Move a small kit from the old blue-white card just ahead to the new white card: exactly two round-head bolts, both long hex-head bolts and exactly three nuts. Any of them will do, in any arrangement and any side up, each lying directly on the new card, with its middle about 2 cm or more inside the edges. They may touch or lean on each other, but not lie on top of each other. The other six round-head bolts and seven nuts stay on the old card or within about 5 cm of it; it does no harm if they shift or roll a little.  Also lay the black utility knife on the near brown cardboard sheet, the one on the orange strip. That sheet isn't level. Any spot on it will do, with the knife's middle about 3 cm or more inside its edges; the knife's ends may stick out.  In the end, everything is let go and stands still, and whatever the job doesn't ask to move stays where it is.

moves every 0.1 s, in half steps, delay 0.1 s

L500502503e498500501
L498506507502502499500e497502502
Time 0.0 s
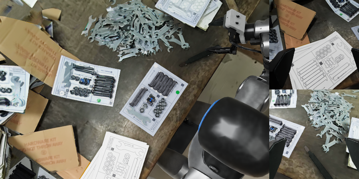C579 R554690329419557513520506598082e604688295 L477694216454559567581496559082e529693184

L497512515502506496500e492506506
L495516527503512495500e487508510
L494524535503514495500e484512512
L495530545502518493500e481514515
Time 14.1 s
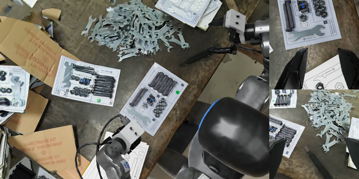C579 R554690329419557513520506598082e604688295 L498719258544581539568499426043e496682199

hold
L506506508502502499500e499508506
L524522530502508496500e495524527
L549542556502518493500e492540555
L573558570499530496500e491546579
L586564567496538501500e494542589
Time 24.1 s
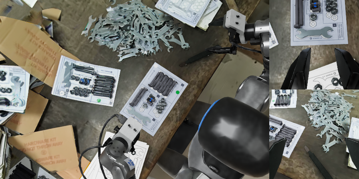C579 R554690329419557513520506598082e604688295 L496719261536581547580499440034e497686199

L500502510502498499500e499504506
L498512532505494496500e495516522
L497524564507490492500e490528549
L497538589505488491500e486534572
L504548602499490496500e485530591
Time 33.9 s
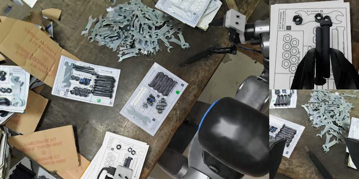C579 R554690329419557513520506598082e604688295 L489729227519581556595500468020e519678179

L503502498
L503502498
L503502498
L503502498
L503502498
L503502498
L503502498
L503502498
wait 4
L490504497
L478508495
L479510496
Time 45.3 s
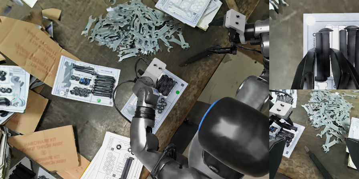C579 R554690329419557513520506598082e604688295 L515740309528587540582500443019e502690248

L503484498
L503464498
L486440463502496499490
L473428430500494497490
L463424404500492497490
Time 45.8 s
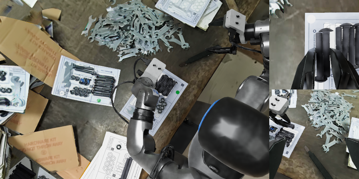C579 R554690329419557513520506598082e604688295 L510732303525588540584501446019e498688243

L473422404501494494490
L470422404502492496490
L467422404502492496490
L483448440503496495490
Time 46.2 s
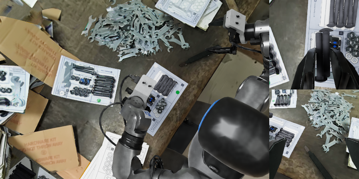C579 R554690329419557513520506598082e604688295 L503719286523588542587501450019e490685230

L497474474
L507492499
hold
hold
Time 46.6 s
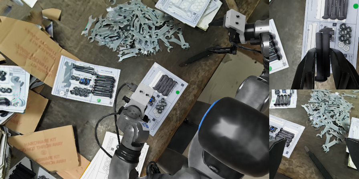C579 R554690329419557513520506598082e604688295 L503716283525587543586500450019e488683225

hold
L499502498500496497490e502504496
L493504498504494492490e504510486
L485508494507490487490e509516473
L473508491512486483490e512522457
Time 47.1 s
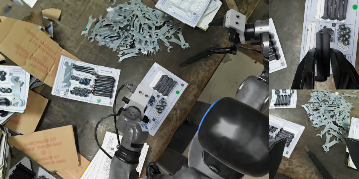C579 R554690329419557513520506598082e604688295 L503717282528585544588496452019e489684222

L459510484516482485490e518522445
L449512474519478485490e524522433
L438514460520478490490e530518425
L433516444516478495490e535512422
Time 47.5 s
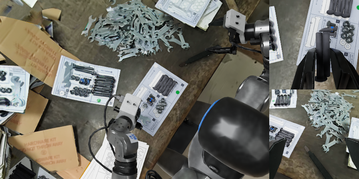C579 R554690329419557513520506598082e604688295 L496721276531578554592489463019e494688211

L428518424512480503490e538502419
L430518408507484509490e539492421
L436516395503490513490e540484425
L446512390498496517490e539476433
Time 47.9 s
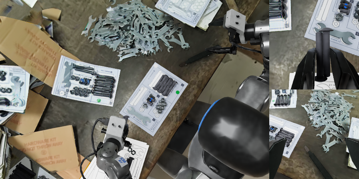C579 R554690329419557513520506598082e604688295 L485726259524576560596490473019e501688197

L455508388492502519490e535470442
L466504392486508518490e530466451
L473498401485510517490e525466460
L482496415486510514490e519468470
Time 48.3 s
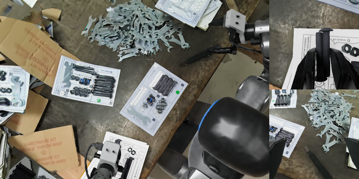C579 R554690329419557513520506598082e604688295 L480729240519583553596496471019e506683188

L488494436489508511490e514474476
L491494459491506507490e507482487
L494496479495504504490e502490493
L496498488
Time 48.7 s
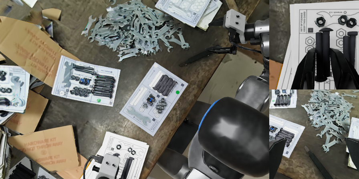C579 R554690329419557513520506598082e604688295 L479728232517586548594500467019e509680184

L498502491
L499502493
L501502492
L501502492
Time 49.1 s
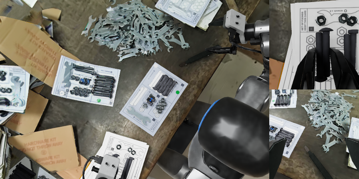C579 R554690329419557513520506598082e604688295 L478728232517586548594500467019e509680184

L501502492
L499500493
L499500493
L499500493
L499502493
L499502493
L501502494
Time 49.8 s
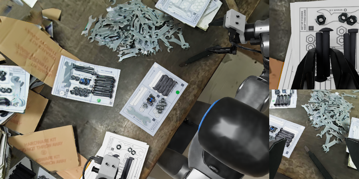C579 R554690329419557513520506598082e604688295 L478728232517586548594500467019e509680184

L502500496
L502500496
hold
hold
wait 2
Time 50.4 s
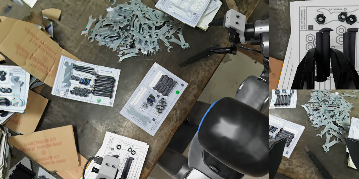C579 R554690329419557513520506598082e604688295 L478728231517587547594500467019e509680184

hold
hold
L509506505
L517514509
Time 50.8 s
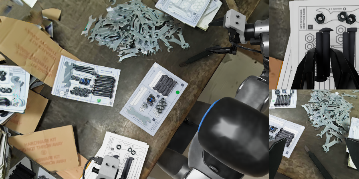C579 R554690329419557513520506598082e604688295 L479728231518586547594499467019e509680184

L521516511
L507520502
L491524495
L485528491
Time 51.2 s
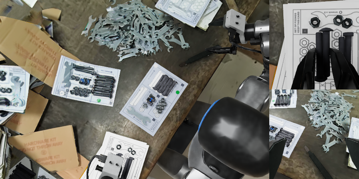C579 R554690329419557513520506598082e604688295 L481731232518586548594499467019e510681184

L488530491
L494528492
L496522495
L498516497
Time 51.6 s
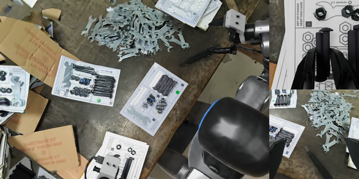C579 R554690329419557513520506598082e604688295 L479735231518586547594499467019e509683185

L500512500
L500508500500500500514
L501506502500500500509
L501506502500500500507
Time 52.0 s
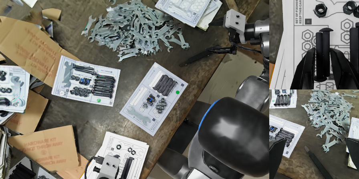C579 R554690329419557513520506598082e604688295 L479736231518586547594499467028e509683186

L503504500
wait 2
L500482500
L500464500
L518440536505504496516
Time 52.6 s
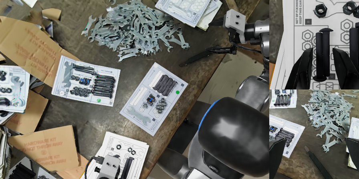C579 R554690329419557513520506598082e604688295 L478734231517587547594500467028e508683186

L538430574511510494516
L552426599514514492510
L555428599514516492500
L541458562507510492500
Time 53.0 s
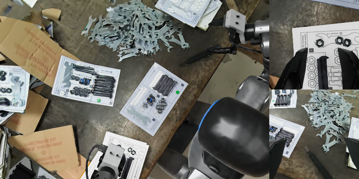C579 R554690329419557513520506598082e604688295 L484720246522582553592501460044e506681187

L526486523499504493500
L511504501
hold
hold
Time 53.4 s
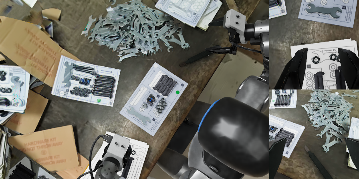C579 R554690329419557513520506598082e604688295 L487718249525582552591498459044e503681189

hold
R500502503500498497500e501498502
R500512510504496492500e504494505
R501526517506490482500e506486511
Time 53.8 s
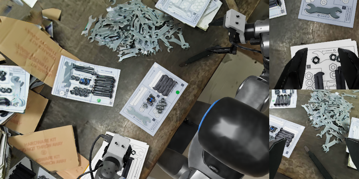C579 R553690329420558512519506598082e605687296 L487718249525582552591498459044e503681189

R503542526509486473500e508480514
R506558533512480463500e510472520
R510576535513476454500e510468523
R519590534513470449500e510464523
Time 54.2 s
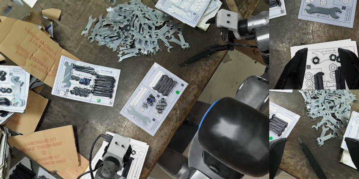C579 R554699334432573508508497600082e606683298 L487718249525581552591498459044e503681189

R529600528514466446500e507464522
R545606521512462444500e506464521
R556604512511458443500e503464520
R565596505508456445500e500466520
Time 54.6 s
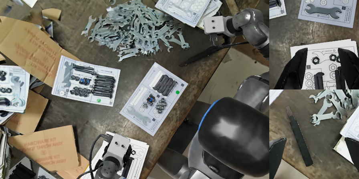C579 R563719337464593500481492598082e608676302 L487718249525581552591498459044e503681189

R571586500504458451500e501470517
R570570496502464458500e500474513
R559550494500472467500e499480511
R540530496500480480500e498488507
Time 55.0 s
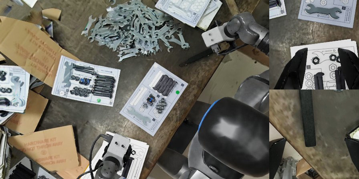C579 R574730336486599496462499592082e608672304 L487718249525581552591498459044e503681189

R518512501500490490500e498494504
R505502503
R504498505
R501498507
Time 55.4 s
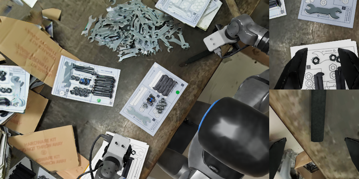C579 R576732335491599494458501591082e608671305 L487718249525581552591498459044e503681189

R501498507
R499496506
R499496506
R499496506
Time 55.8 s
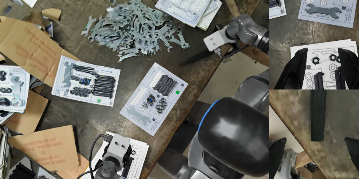C579 R576732336491599494458502591082e608671305 L487718249525581552591498459044e503681189

R499496506
R499496506
R499496506
R498496504
R498496504
R498496504
R499496506
R499496506
R499496506
R499496506
R499496506
R499498506
R499498506
hold
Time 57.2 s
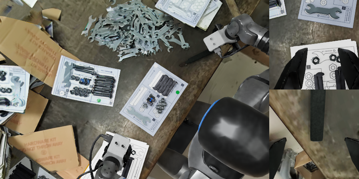C579 R576732336491599495458501591082e608671305 L487718249525581552591498459044e503681189

hold
hold
hold
R496504501501500502462
R494512499501500502462
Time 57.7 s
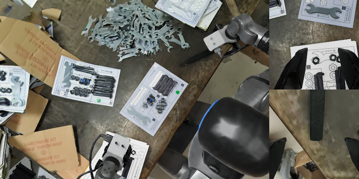C579 R576732336491599495458501591069e607671305 L487718249525581552591498459044e503681189

R493518498500500500475
R497524492499500498493
R499528493
R502534493
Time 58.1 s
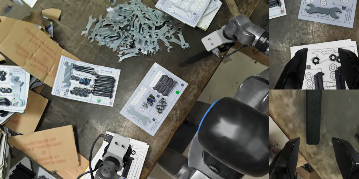C579 R575735337491599496457499590044e606673306 L487718249525581552591498459044e503681189

R503534495
R505532493
R504524492
R502520493
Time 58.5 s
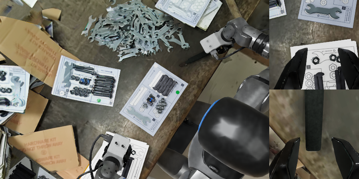C579 R575739337491600496458499591044e606675306 L487718249525581552591498459044e503681189

R501514494
R501510494
R499508493497500500460
R499506493497500500460
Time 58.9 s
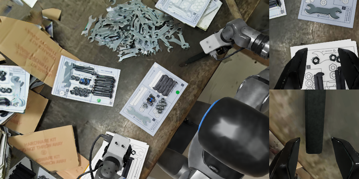C579 R575740337491600496457499590030e605676306 L487718249525581552591498459044e503681189

R499506493497500500470
R499504493498500501478
R499504493497500500478
R499504493498500501478
R501486492
R499464493
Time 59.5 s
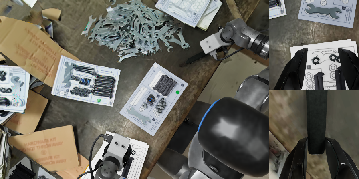C579 R575740337491600497457499590023e605675306 L487718249525581552591498459044e503681189

R461442477495490504490
R422430459493482508490
R402426440492476509490
R401426436492476509490
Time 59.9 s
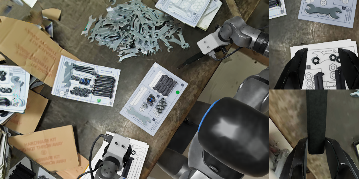C579 R566729332490599494449500586023e604672308 L487718249525581552591498459044e503681189

R404426433492476509490
R407430431491476507490
R447460445488484501490
R484488467490494497490e484486515
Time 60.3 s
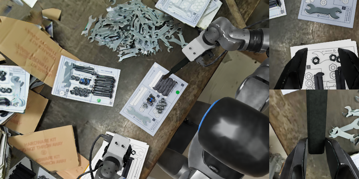C579 R548716323484598490437497577023e599669314 L487718249525581552591498459044e503681189

R508506484493500495490e500488503
R501504492
R499502493
R499502496
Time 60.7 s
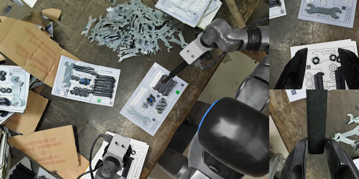C579 R550717321486598488437501578023e598668315 L487718249525581552591498459044e503681189

R499500496
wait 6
R496502498498500501490e497504502
R484508492495500504490e490512503
R468514485492498506490e479522509
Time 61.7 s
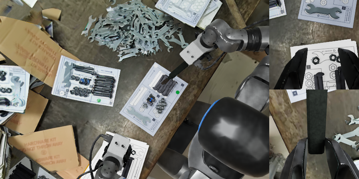C579 R549717321485598487437501577023e596669316 L487718249525581552591498459044e503681189

R453522473488498507490e466532512
R443526463485494507490e453536514
R434530452484488505490e441536516
R431528448487484503490e431532516
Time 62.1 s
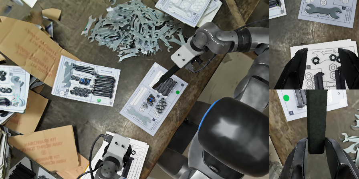C579 R535720314478595479432501574023e587674319 L487718249525581552591498459044e503681189

R433526444490478500490e426524515
R438522444496476498490e423516512
R446518448502474496490e425508511
R457514455503476495490e431502506
